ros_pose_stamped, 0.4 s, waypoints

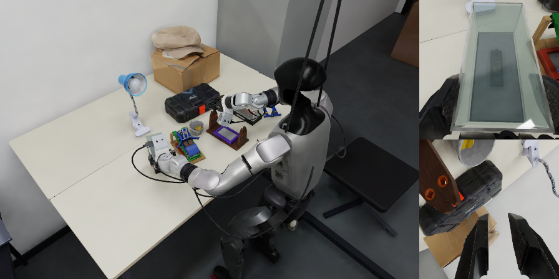R 399 6 146, 82 21 -53, 19 78 60, 21. L 400 274 60, 77 -35 -54, -42 -91 0, 68. Camera -321 718 961, 50 -50 -71, -70 -71 0
right_pose: {position: {x: 0.3993, y: 0.0060, z: 0.1455}, orientation: {x: 0.232, y: 0.843, z: 0.239, w: 0.423}}
right_gripper: {position: 0.0212}
left_pose: {position: {x: 0.4004, y: 0.2739, z: 0.0605}, orientation: {x: 0.857, y: -0.186, z: 0.469, w: 0.104}}
left_gripper: {position: 0.0684}

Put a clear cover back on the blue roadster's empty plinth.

right_pose: {position: {x: 0.3995, y: 0.0060, z: 0.1456}, orientation: {x: 0.232, y: 0.842, z: 0.239, w: 0.424}}
right_gripper: {position: 0.0209}
left_pose: {position: {x: 0.4003, y: 0.2742, z: 0.0604}, orientation: {x: 0.857, y: -0.186, z: 0.469, w: 0.104}}
left_gripper: {position: 0.0818}
